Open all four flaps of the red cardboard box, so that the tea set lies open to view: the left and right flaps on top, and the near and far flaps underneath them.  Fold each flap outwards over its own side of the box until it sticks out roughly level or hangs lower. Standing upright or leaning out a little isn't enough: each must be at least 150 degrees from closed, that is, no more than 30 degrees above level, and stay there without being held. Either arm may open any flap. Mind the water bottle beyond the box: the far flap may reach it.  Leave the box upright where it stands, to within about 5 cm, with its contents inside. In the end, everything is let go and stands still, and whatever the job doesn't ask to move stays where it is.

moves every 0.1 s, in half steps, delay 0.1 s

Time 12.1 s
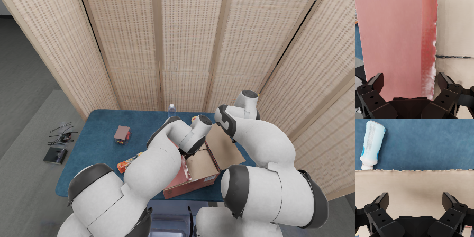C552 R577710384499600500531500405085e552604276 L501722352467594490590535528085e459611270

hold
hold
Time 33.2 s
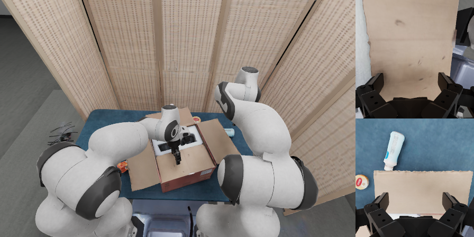C552 R576690400500600500531500405085e552605284 L498725354510594468529466410085e438605285

hold
hold
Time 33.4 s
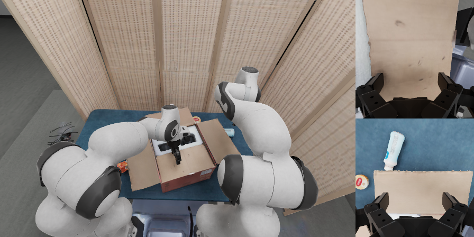C552 R576690400500600500531500405085e552605284 L498725354510594468529466410085e438605286

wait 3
L495502522
L487500540
L491512535
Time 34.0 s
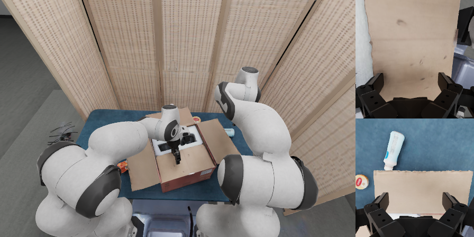C552 R576690400500600500531500405085e552605284 L497725356509594468528467410085e437606287

L497524523
L503532508
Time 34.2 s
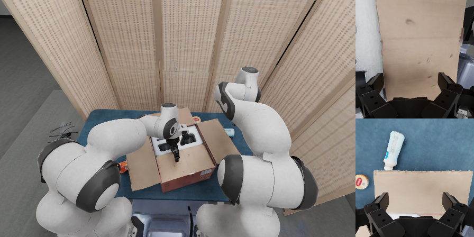C552 R576690400500600500531500405085e552605284 L496725359509595469528467410085e436606289

L506536496
L507530490
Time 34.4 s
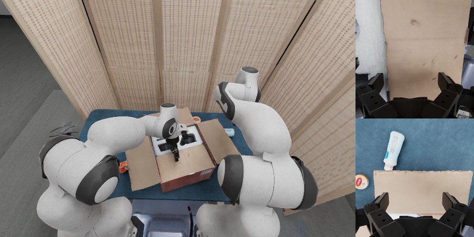C552 R576690400500600500531500405085e552605284 L496728360510594468527466410085e435606293

L506528481
L507518473
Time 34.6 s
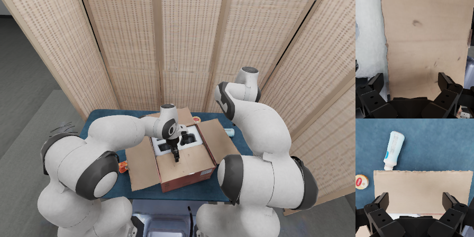C552 R576690400500600500531500405085e552605284 L497730360511594467527465410085e434607295

L510512461
L510506456
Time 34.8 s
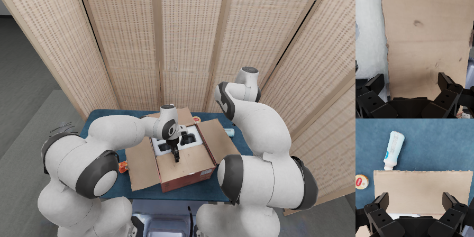C552 R576690400500600500531500405085e552605284 L497730360511594468527466410085e434607295

L511500455
L507494459
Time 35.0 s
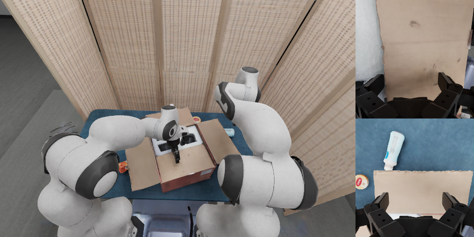C552 R576690400500600500531500405085e552605284 L498731358511594467526465410085e434607295

L504488465
L503480468
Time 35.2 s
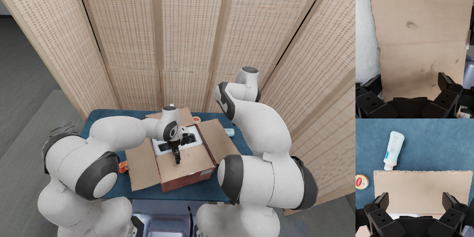C552 R576690400500600500531500405085e552605284 L498731358510594467526466410085e434607295

L503474468
L500460470494496499500
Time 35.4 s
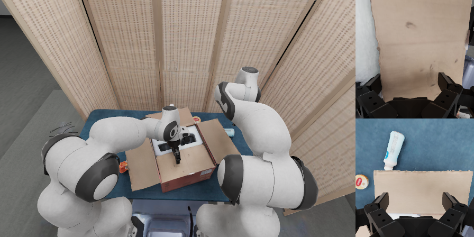C552 R576690400500600500531500405085e552605284 L498730358510594468526466410085e435607294

L499446471488496497500
L501426468478498495500
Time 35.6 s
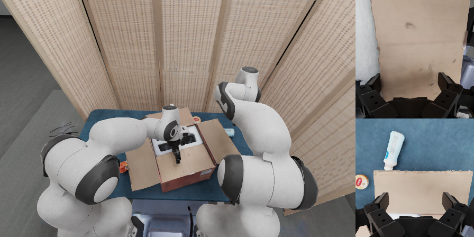C552 R576690400500600500531500405085e552605284 L498728358510594468527466410085e435606292

L502412466473498493500
L504390439481498494500
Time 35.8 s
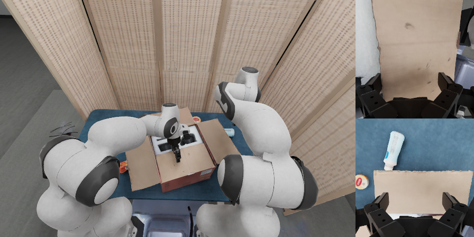C552 R576690400500600500531500405085e552605284 L498724358511593464527463411085e435606291

L507372414491498496500
L512372377502500501500
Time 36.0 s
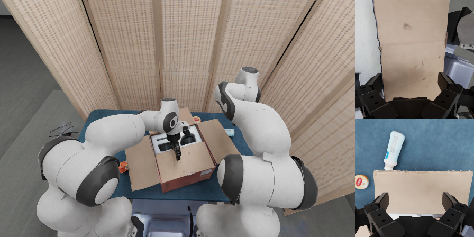C552 R576690400500600500531500405085e552605284 L498719357512591460527458413085e435606291

L516376346509500504500
L521400329517500505500
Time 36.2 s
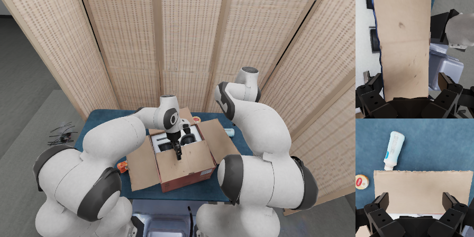C552 R576690400500600500531500405085e552605284 L499711353514589457527455415085e438605284

L518422325520500504500
L515452324521498502500e497566253
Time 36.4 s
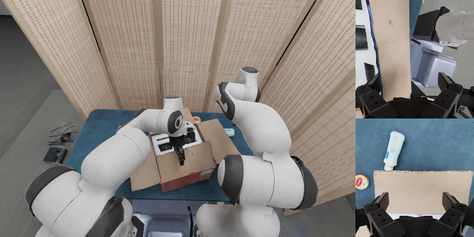C552 R576690400500600500531500405085e552605284 L503701339510590458526457414085e443606265

L515476324520496500500
L517508329519494497500
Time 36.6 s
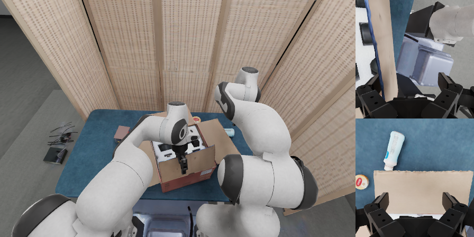C552 R576690400500600500531500405085e552605284 L504697327507592462526462411085e444610250

L518532331515492496500
L515562343515492496500
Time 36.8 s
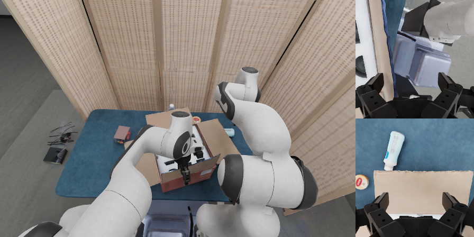C552 R576690400500600500531500405085e552605284 L506697319506594465526465410085e442613240

L511584357515492496500
L507610383517492496500
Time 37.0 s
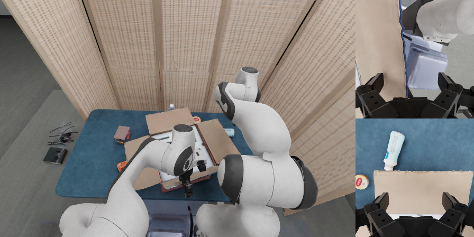C552 R576690400500600500531500405085e552605284 L508702304505594467527467409085e438618229

L502626403518492494500
L497614436516492494500
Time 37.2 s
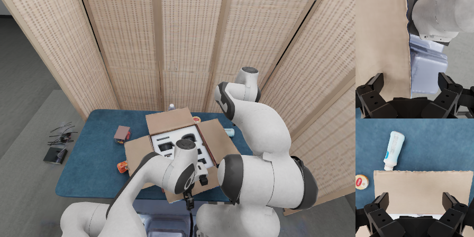C552 R576690400500600500531500405085e552605284 L509711295504595470527470408085e435623222

L493596460514494493500
L480522491512494492500
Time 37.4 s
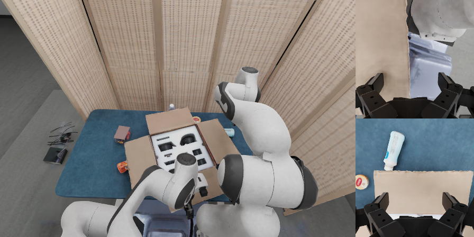C552 R576690400500600500531500405085e552605284 L509721290503596473527474407085e433626218

L471456512510494491500
L466406524511494489500
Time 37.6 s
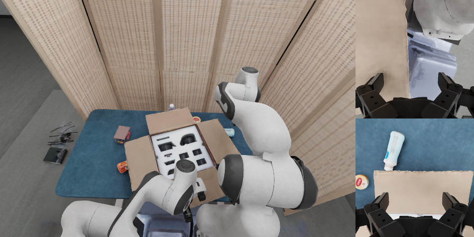C552 R576690400500600500531500405085e552605284 L507725289502597475528476407085e432627217

L454382526512496492500
L447374521513498495500
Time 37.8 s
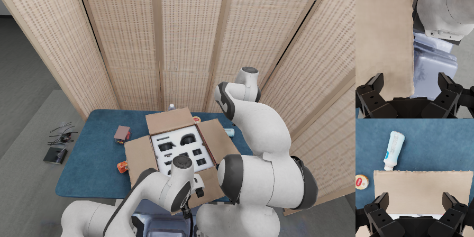C552 R576690400500600500531500405085e552605284 L505719292503597477529477407085e431628215

L448374515512498497500
L456392507512500497500
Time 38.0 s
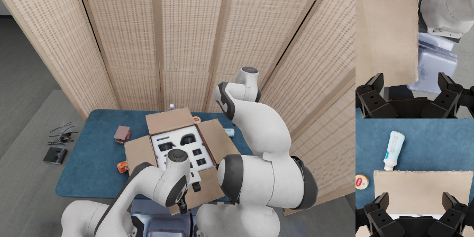C552 R576690400500600500531500405085e552605284 L501711296503598479529479407085e428630213

L465410500511500496500
L477442492506500496500e471528477
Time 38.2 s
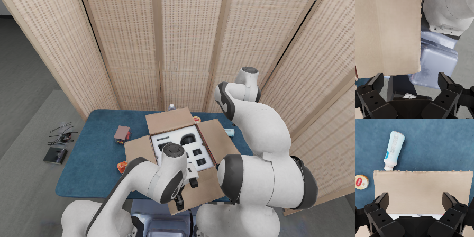C552 R576690400500600500531500405085e552605284 L498703298503598482530481406085e427632212

L487464486e476522481
L492480483
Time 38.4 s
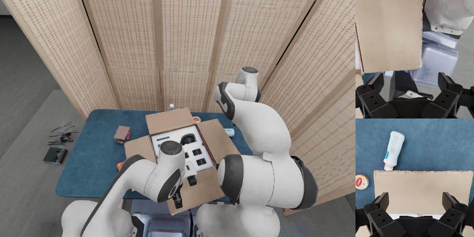C552 R576690400500600500531500405085e552605284 L496699299504599483530483406085e426633211

L493484480
L495486481
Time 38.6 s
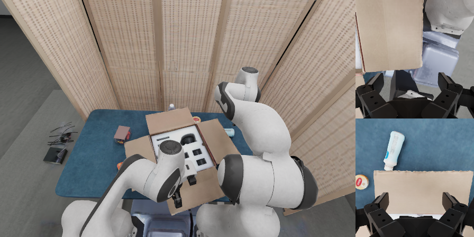C552 R576690400500600500531500405085e552605284 L496699299504599484530483406085e426633211

L495486481
L495486481
L495486481
L495486481
L495486481
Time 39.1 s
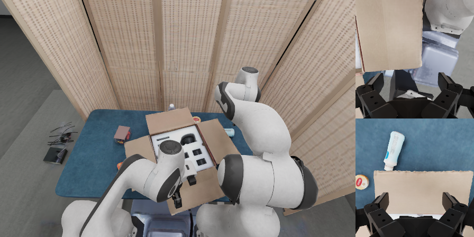C552 R576690400500600500531500405085e552605284 L496699298503598483530483406085e426633211

L497488486
L498492490
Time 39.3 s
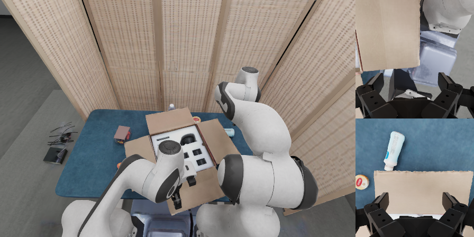C552 R576690400500600500531500405085e552605284 L496698297504598483529482406085e425633210

L497498497
hold
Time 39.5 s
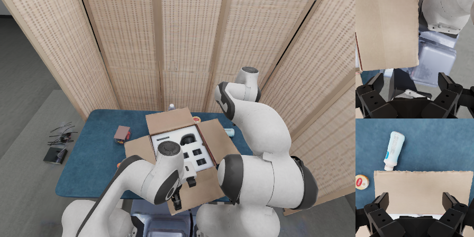C552 R576690400500600500531500405085e552605284 L496697297505598483529483406085e424634210

L496502498
L496502498
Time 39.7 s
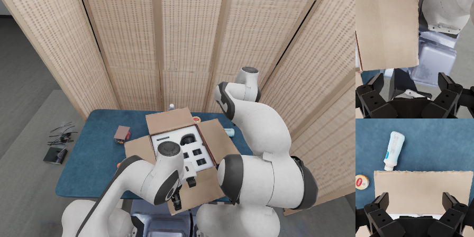C552 R576690400500600500531500405085e552605284 L496697296505599484529483406085e424634210

L496502498
L496502498
L496502498
L498502499
L498504499
L498504499
L498504499
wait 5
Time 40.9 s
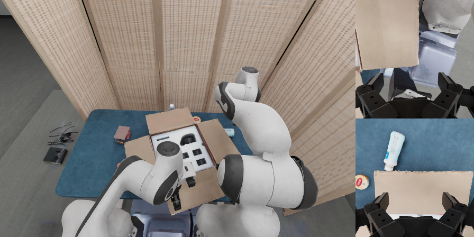C552 R576690400500600500531500405085e552605284 L495697296505599484529483406085e424635209

hold
hold
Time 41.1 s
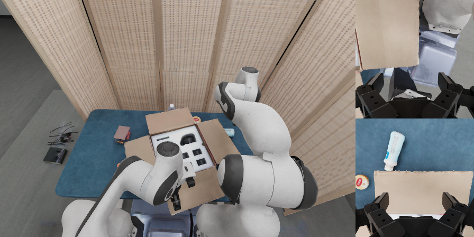C552 R576690400500600500531500405085e552605284 L495697296505599484529483406085e424635209

hold
hold
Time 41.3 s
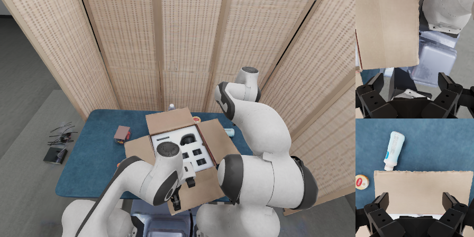C552 R576690400500600500531500405085e552605284 L495697296505599484529483406085e423635209

hold
hold
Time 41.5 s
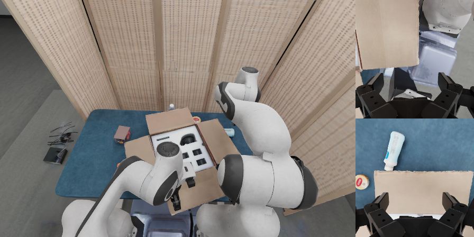C552 R576690400500600500531500405085e552605284 L495697296505599484529483406085e423635209

done
